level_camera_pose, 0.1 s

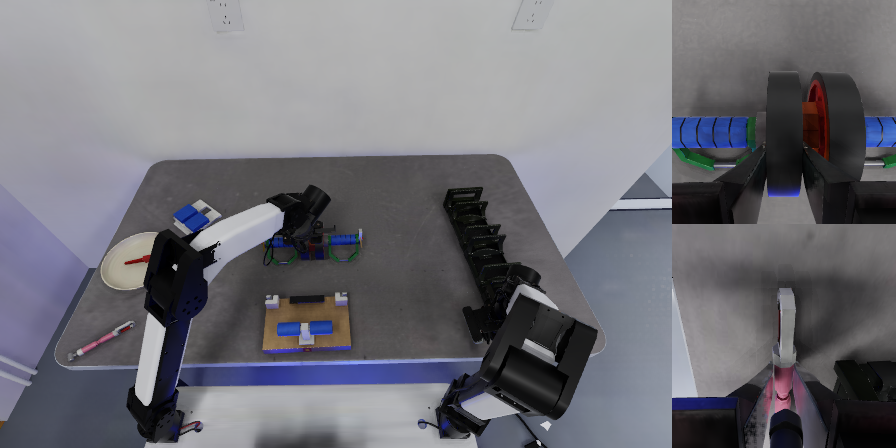R 398 797 334, 20 97 15, -12 -13 98, 13. L -88 716 556, -3 88 47, 100 0 5, 24. Camera 815, 0 76 64, 100 0 0
R599699333520597515488487598013 L478679389497588547600500505024

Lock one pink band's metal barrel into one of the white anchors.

R600695333521597514488488599000 L477678390498589546600500505000
